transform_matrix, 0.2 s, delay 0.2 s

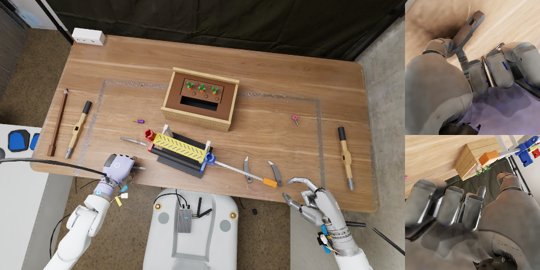R 371 -311 207, 30 81 -50, -94 34 -2, 30, tips -63 -140 230, -59 -179 231, -30 -142 132, -10 -145 128, 10 -152 121. L 413 247 12, 9 12 -99, 99 9 10, 6, tips -49 165 210, -50 180 213, -24 158 120, -4 160 116, 15 166 107. Camera 337 -46 882, 26 2 -96, 8 -100 0
right matrix: -0.156 -0.940 0.304 0.371 -0.476 0.341 0.811 -0.311 -0.866 -0.018 -0.500 0.207; gripper: 0.030; thumb: -0.063 -0.140 0.230; index: -0.059 -0.179 0.231; middle: -0.030 -0.142 0.132; ring: -0.010 -0.145 0.128; little: 0.010 -0.152 0.121
left matrix: -0.098 0.991 0.094 0.413 0.989 0.087 0.116 0.247 0.106 0.105 -0.989 0.012; gripper: 0.006; thumb: -0.049 0.165 0.210; index: -0.050 0.180 0.213; middle: -0.024 0.158 0.120; ring: -0.004 0.160 0.116; little: 0.015 0.166 0.107

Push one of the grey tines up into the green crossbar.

right matrix: -0.157 -0.940 0.304 0.371 -0.476 0.341 0.811 -0.311 -0.866 -0.017 -0.501 0.207; gripper: 0.032; ring: -0.009 -0.145 0.128
left matrix: -0.098 0.991 0.095 0.412 0.990 0.087 0.115 0.246 0.105 0.105 -0.989 0.023; gripper: 0.000
